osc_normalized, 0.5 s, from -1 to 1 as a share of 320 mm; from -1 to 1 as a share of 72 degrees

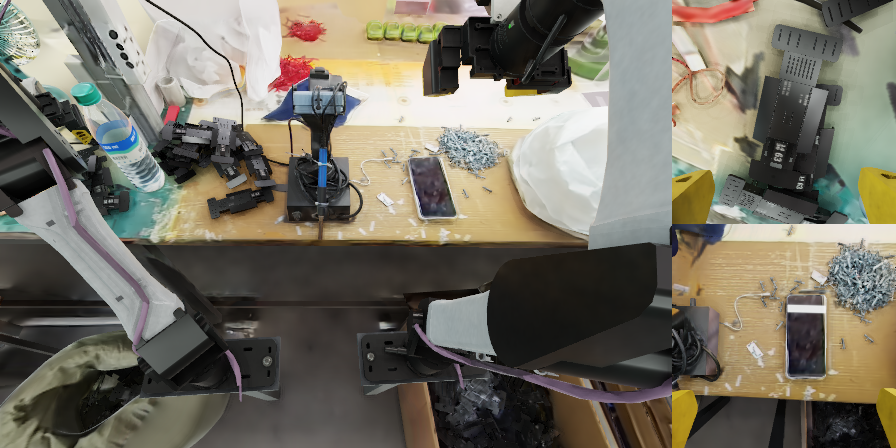R 274 -212 1021, 48 1 -88, 1 -100 -1, 94. L 375 473 831, 10 6 -99, 52 -86 0, 74. Camera -78 -5 1272, 52 -5 -85, -5 -100 3

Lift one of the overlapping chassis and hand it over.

[-0.041, 0.057, -0.032, 0.003, -0.038, 0.061, -1.00, 0.042, 0.011, -0.158, -0.083, 0.002, -0.171, -0.56]
